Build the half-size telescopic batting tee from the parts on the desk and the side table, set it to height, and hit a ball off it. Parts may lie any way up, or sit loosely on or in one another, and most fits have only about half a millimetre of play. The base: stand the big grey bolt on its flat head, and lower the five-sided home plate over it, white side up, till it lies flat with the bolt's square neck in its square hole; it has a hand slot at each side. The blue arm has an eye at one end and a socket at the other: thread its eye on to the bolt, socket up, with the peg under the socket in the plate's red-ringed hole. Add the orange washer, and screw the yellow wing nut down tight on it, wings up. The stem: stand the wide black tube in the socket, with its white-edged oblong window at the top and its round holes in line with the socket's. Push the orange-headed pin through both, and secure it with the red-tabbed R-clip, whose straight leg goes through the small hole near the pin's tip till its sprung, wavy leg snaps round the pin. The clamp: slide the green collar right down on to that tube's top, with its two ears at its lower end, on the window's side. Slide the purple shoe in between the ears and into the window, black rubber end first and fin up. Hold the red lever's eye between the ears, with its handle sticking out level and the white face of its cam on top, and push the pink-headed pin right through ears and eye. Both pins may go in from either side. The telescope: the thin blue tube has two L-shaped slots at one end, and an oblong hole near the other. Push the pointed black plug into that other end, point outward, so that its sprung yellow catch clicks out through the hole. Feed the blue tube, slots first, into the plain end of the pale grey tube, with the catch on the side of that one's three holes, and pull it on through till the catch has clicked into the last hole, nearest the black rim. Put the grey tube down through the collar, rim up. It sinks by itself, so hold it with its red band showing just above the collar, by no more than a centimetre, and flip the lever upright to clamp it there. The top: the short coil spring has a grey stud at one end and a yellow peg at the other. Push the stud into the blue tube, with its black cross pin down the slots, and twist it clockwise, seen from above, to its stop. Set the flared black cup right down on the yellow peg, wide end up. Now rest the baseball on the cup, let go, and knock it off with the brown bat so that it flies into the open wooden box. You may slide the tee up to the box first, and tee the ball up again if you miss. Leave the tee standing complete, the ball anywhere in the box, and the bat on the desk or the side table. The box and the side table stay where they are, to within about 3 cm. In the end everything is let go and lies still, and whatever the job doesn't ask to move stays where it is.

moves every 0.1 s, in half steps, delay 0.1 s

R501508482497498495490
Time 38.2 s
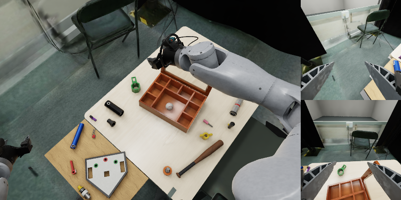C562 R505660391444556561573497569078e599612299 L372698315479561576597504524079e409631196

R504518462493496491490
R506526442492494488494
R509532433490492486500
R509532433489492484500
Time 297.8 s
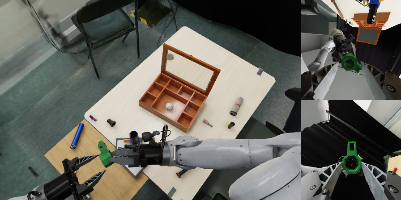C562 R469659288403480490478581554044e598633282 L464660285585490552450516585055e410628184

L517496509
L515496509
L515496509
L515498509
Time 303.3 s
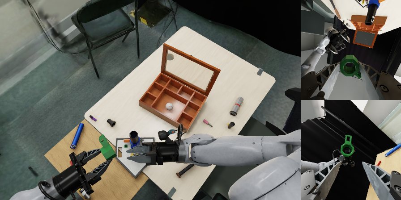C562 R483670293401491491488580559053e604626283 L469660293581498559443524579043e410628184

R518540525511504482500 L512498522483490503490
R525550533514506476500 L510504534475484504490
R523542530512504478500 L512494526483488503490
R527536533514504480500 L512496526483490503490
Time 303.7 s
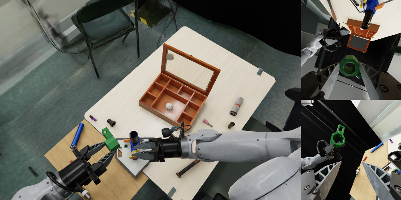C562 R487679298400507495502576565053e605622284 L471661299575510566435533569043e409627184

R534542540516506476500 L510502534477486504490
R532538538514506480500 L513496531483488503490
R534532540514506480500 L515496529483488503490
R539534547516508478500 L512502535479484505490
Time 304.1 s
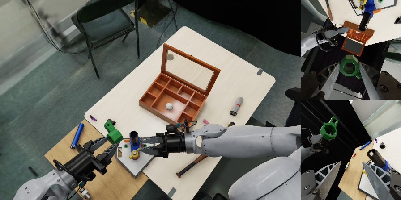C562 R493687305403522500515568572053e607618285 L473662305567522570428540556043e410628186

R535528543513508482500 L515496531483488503490
R529522533511506486500 L516498535479486503490
R529520531511506486500 L515504543473480504490
R519512519508504491500 L519498542473480504490
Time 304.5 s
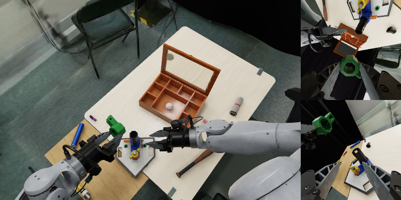C562 R500693313406534507527559576053e608615286 L474664312557538573420546539043e412633191

R507502505 L520500538473480504490
R500500498 L519500532473480505490
L520502528473480504490e533536567
L520500526473480504490e531528570
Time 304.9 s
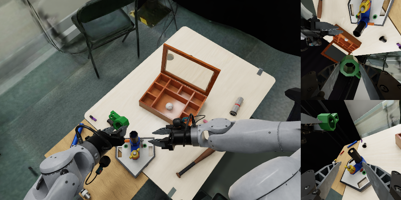C562 R501694315407536509530556577053e608613286 L476667319543556570414549514043e419642201

L518508523471482505490
L519506519473482505490
L517508517471480505490
L520510512471480503490e529502578
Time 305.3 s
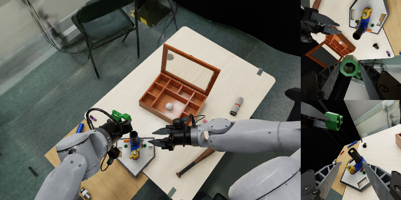C562 R501694315407536509530556577053e608613286 L478670322530573561411545490043e426646216

L519512509471480503490e519490576
L511516504470480507490
L514514500470480507490
L517514497471480505490e497462575
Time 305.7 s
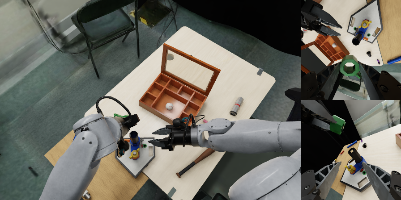C562 R501694315407536509530556577053e608613286 L480673322518586547413536466043e431645230

L515516494471480505490e455420588
L496518497470480511490
L492522499469480513490
L500524498472478511490
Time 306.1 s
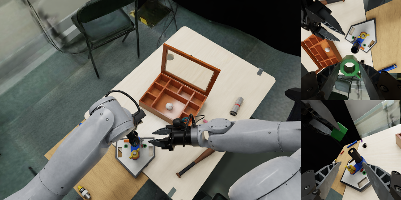C562 R501694315407536509530556577053e608613286 L484678320510596527419524446043e428633246

L503524496472480511490
L503526496472482507490e519440556
L500526498476482508490
L498516502487490506490
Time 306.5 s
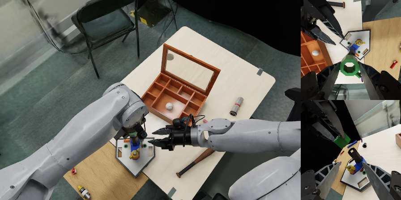C562 R501694315407536509530556577053e608613286 L484683318502600507427507432043e429621258

L504514499493496503490
L502518498494496501490e503470519
L503520496494496501490e501462520
L491508505
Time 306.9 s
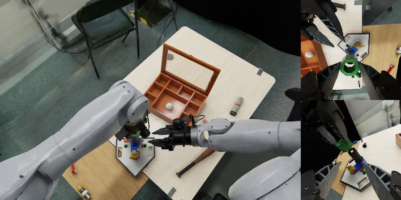C562 R501694315407536509530556577053e608613286 L485687318501600501431501428043e432617262

L498508502
L502512500
L502516500e500470512
L502518498e501464516
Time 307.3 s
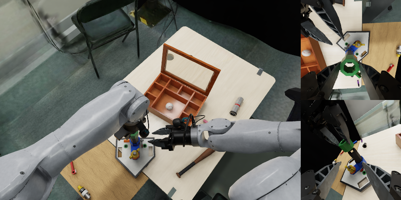C562 R501694315407536509530556577053e608613286 L485689318501600500431501428043e432614263

L491508505
L498504502
hold
hold
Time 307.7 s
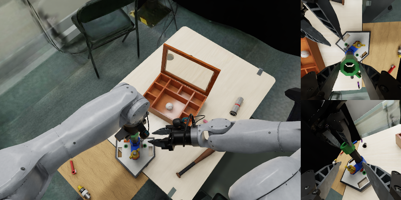C562 R501694315407536509530556577053e608613286 L485691318500600501431500428043e432610265

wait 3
L502504500498498500490
L502506502
L500508500500498500490
L500510498e501478508
L501510496e500472510
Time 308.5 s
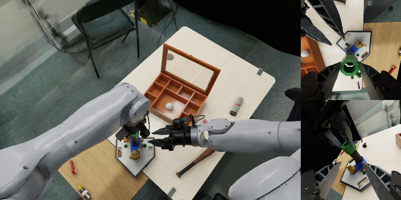C562 R501694315407536509530556577053e608613286 L485692318500600500432500427044e432610265

L494508501
L496510499
L496512499
L496512499e501490504
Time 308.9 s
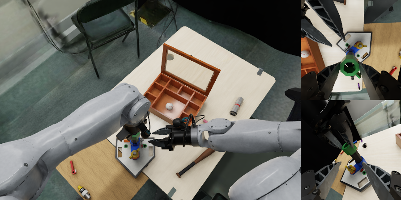C562 R501694315407536509530556577053e608613286 L485692318500600500432500427043e432607266

L496512497e501490504
L494510497
L496510497
L496510497
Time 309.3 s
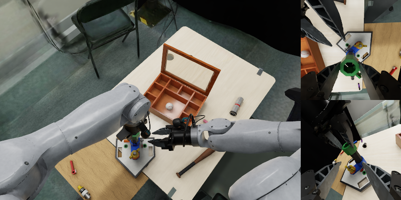C562 R501694315407536509530556577053e608613286 L486692319500600500432500427044e433605267

L496510497
L496510497
L496510497
L496510497
L496510497
L496510497
L496510497
L496510497
L496506497
L496502497
L496498497
L496494497
L496494499e497480504
L496496499e499482504
L496498501
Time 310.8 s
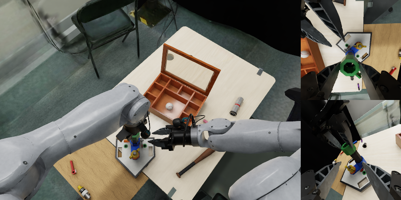C562 R501694315407536509530556577053e608613286 L485692318500600500432500427044e432604267

hold
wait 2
L500502500500500498490
L500504502501500496490
L498506500
